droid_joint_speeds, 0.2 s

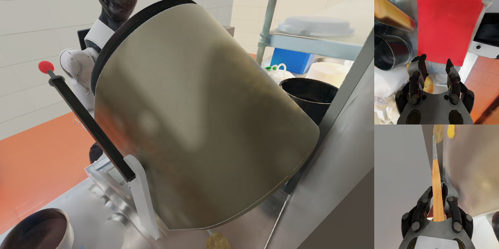R joints -76 -82 92 -88 10 13 11, 593 -243 243, 97 17 -16, -17 6 -98, 22. L joints 139 -16 -154 -127 12 -54 -61, 310 327 379, 28 -37 -88, -95 -24 -20, 45. Camera 919 -544 846, -52 60 -60, 76 65 0

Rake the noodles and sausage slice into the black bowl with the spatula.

[0.13, 0.00, 0.00, 0.08, 0.02, 0.18, -0.02, 1.00, 0.00, 0.00, 0.00, 0.00, 0.00, 0.00, 0.00, 0.62]
